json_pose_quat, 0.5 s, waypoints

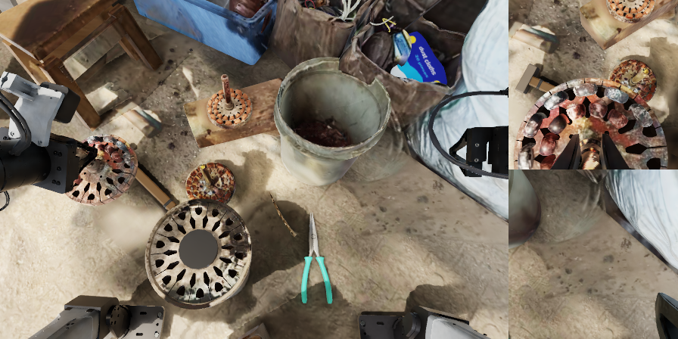R 278 -351 319, 48 -1 -88, 2 -100 2, 98. L 255 280 332, 59 -16 -80, -26 -97 0, 15. Camera 52 0 723, 42 3 -91, 4 -100 -2
{"right": {"position": [0.278, -0.351, 0.319], "rotation": [0.008, 0.969, 0.012, 0.247], "gripper": 0.098}, "left": {"position": [0.255, 0.280, 0.332], "rotation": [0.044, 0.940, -0.122, 0.317], "gripper": 0.015}}

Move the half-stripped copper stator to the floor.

{"left": {"position": [0.274, 0.407, 0.175], "rotation": [-0.015, 0.952, 0.067, 0.297], "gripper": 0.000}}
